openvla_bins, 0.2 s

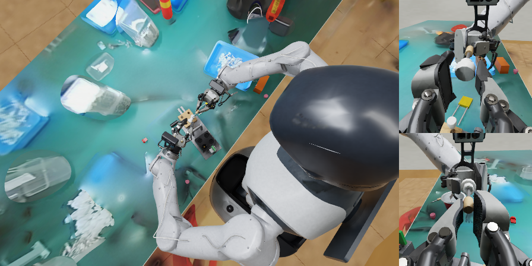R -4 -99 971, -61 71 -36, -78 -61 12, 10. L -45 -48 963, 50 -86 -9, 85 51 -12, 21. Camera 1179, 1 -20 -98

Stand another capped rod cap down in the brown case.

128 130 127 128 128 127 0 128 128 127 128 128 128 76
